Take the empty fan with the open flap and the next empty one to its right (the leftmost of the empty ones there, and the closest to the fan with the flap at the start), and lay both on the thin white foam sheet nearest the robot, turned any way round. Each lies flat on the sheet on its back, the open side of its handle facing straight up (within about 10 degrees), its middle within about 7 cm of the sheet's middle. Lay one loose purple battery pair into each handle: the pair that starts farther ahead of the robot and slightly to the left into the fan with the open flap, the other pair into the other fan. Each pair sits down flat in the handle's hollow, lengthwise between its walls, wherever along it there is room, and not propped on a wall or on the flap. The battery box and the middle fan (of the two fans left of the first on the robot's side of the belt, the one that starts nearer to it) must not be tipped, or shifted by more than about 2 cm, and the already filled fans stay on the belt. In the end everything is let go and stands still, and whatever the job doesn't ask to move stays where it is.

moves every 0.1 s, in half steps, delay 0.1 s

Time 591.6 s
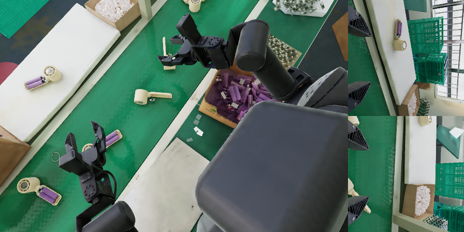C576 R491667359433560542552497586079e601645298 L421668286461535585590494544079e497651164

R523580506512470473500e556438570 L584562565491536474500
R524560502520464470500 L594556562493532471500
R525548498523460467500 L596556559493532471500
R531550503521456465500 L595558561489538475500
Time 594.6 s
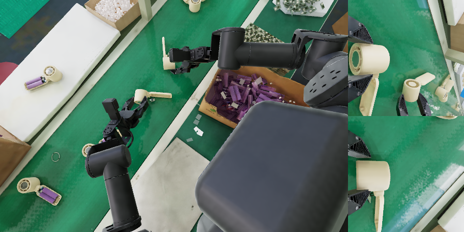C576 R497706366445580527494465593056e606627322 L463706323526553581593465492056e473650194

hold
R499480494 L501478493
R501460493502498501490 L500458487500498497490
R494436482513488503490 L502440463500488487490
R489426470523478501490 L508436437499480476490
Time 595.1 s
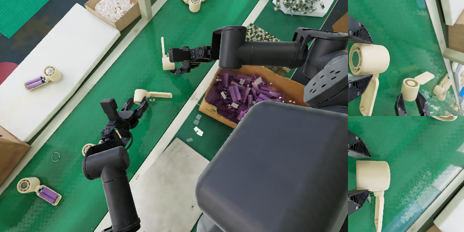C576 R496701364444579526492464593056e607625323 L463700320526552581592462494056e474651190

R473438439533464501490 L517450402499470463490
R463452422540454502490 L522462383500462453490e594508393
R459462406540450502490 L527476371497458448490e612496393
R459462409543450502490 L525478370495458449490
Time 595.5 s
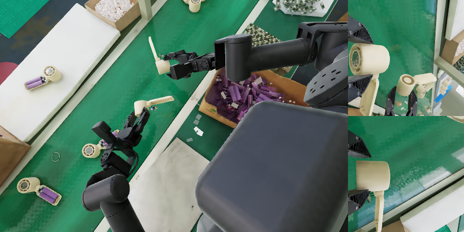C576 R490689352436571529471442576056e611619326 L468690301521545587577437514055e488652174

R457464407543448502490 L523482369493456452490
R457464407540450502490 L521490369486454454490
R465462411541450503490 L520498366479454459490e615442424
R468462411541450503490 L519502365475454461490e598426417
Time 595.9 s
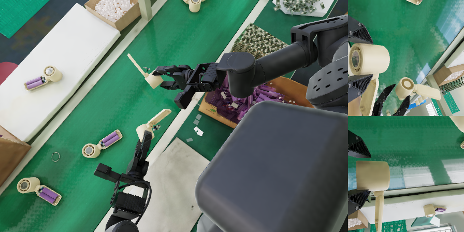C576 R480681333424560524451422538056e610617328 L473685276509546589542418538055e515646160

R479464412541450503490 L526516363467458462490
R484462413542450506490 L523516369465460463490
R495464418542452506490 L520512382464466462490e541424438
R503462419540452508490 L521512387461470460490e506426424
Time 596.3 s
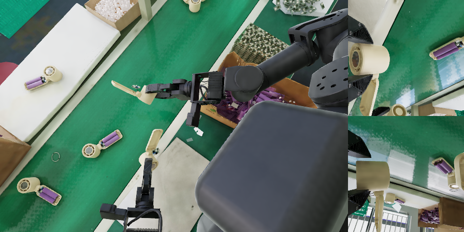C576 R476672314414551512449415493056e609614330 L476687249498564577504423564055e532632148

R511462418539450509490 L528510401459480455490
R517460420541450510490 L526508412459484453490
R526458422539450512490 L518504422462488452490e428472443
R532458420539450512490 L519502427463490451490e408472439
